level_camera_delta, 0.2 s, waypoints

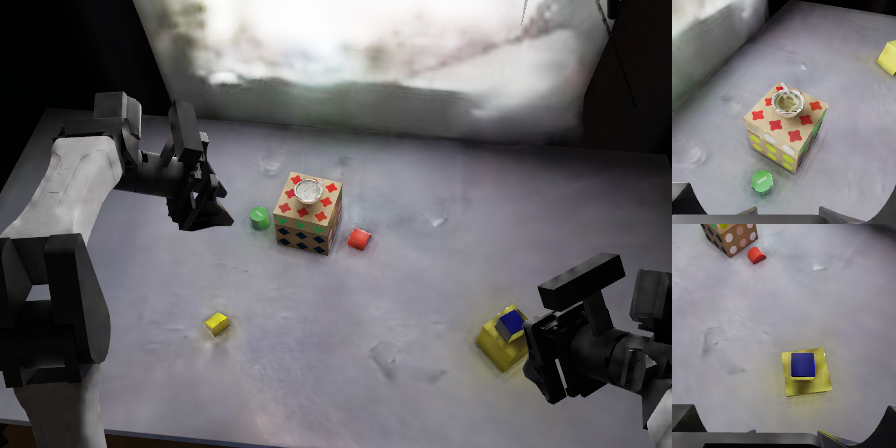R 273 706 280, -33 76 57, 88 2 48, 55. L -166 722 533, 81 54 23, 29 -2 -96, 53. Camera 834, 1 82 57, 100 -1 0

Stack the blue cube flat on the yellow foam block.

done
